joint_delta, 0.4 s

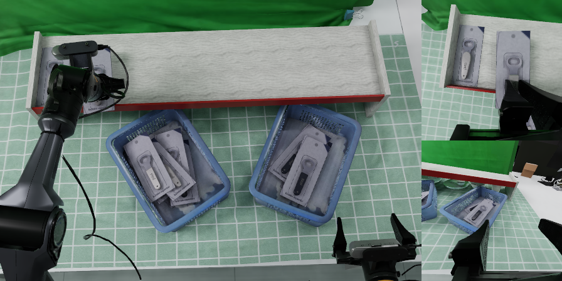R joints 4 3 1 -15 25 5, 174 -309 140, 92 -4 -39, 3 -99 16, 100. L joints -8 111 -96 8 55 -18, 478 259 159, 40 6 -91, 12 -99 -2, 20. Camera 28 11 1024, 35 -1 -94, -2 -100 0

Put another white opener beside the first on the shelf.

L552563412457528616495
